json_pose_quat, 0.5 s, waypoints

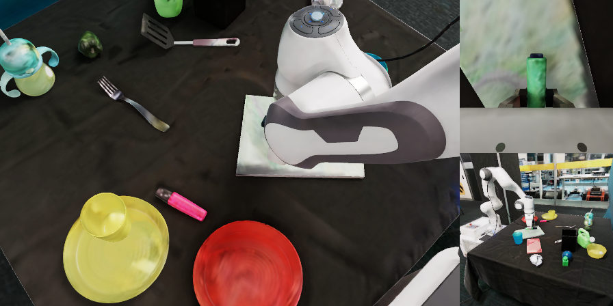R 482 -58 48, -2 -3 -100, -42 91 -2, 22. Camera 271 276 696, 35 -29 -89, -65 -76 -1
{"arm": {"position": [0.482, -0.058, 0.048], "rotation": [0.014, 0.216, -0.976, 0.012], "gripper": 0.022}}

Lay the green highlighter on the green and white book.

{"arm": {"position": [0.482, -0.059, 0.031], "rotation": [0.003, 0.213, -0.977, 0.001], "gripper": 0.000}}
